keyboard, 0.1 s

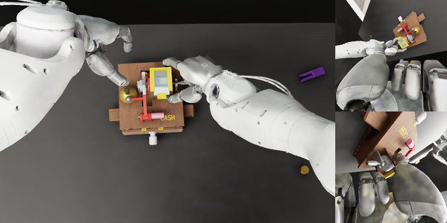R 7 940 294, -50 87 -2, 5 1 -100, 60, tips -56 -58 198, -53 -129 198, -23 -75 100, -5 -78 94, 15 -85 83. L -92 705 257, 23 93 -29, -1 30 95, 69, tips -51 60 199, -50 140 199, -17 77 102, 2 78 96, 21 80 84. Camera 1026, 0 97 23, 100 0 0

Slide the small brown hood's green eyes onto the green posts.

R> x44 L> z2
